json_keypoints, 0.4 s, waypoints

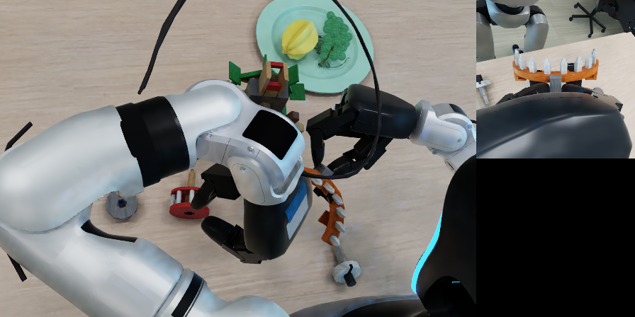R 236 -15 207, -59 50 -63, 34 87 37, 13, tips -32 76 131, -33 95 124, -59 42 53. L 157 146 259, 21 71 -68, -59 -46 -66, 14, tips 24 73 117, 24 95 119, 54 44 49. Camera 6 210 728, 41 -20 -89, -6 -98 19
{"right": {"points": [307.1, -75.4, 282.5, 230.5, -29.6, 200.6, 241.6, -1.0, 212.9], "thumb": [-32.4, 75.9, 130.9], "index": [-32.9, 94.8, 124.1], "middle": [-59.2, 42.2, 53.2]}, "left": {"points": [132.1, 60.9, 339.6, 147.1, 138.0, 247.2, 167.4, 153.6, 269.8], "thumb": [23.7, 73.1, 116.9], "index": [23.8, 94.9, 118.8], "middle": [54.4, 44.3, 48.7]}}

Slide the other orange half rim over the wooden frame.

{"right": {"points": [345.8, -56.0, 321.0, 314.5, -18.8, 210.8, 317.7, -0.4, 217.9], "thumb": [-32.4, 75.6, 131.0], "index": [-33.1, 95.3, 124.2]}, "left": {"points": [158.6, 174.4, 236.7, 171.0, 245.6, 138.8, 194.6, 265.5, 164.4], "thumb": [23.5, 73.9, 116.7], "index": [23.5, 94.1, 118.5]}}
